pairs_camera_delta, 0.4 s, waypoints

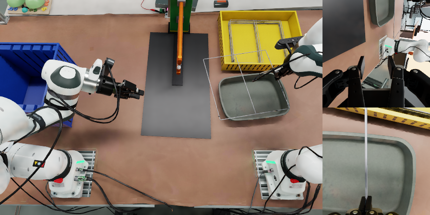R 555 -143 919, 3 35 93, 99 -16 3, 4. L -93 -54 819, 88 23 40, 46 -27 -85, 45. Camera 1041, -3 -33 -94

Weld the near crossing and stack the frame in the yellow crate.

R: position x=+84 y=-106 z=+52 rotation rx=+0.2 ry=+1.1 rz=+1.2 grip=-4 | L: position x=+0 y=+1 z=-6 rotation rx=+0.3 ry=-0.2 rz=+0.0 grip=+1
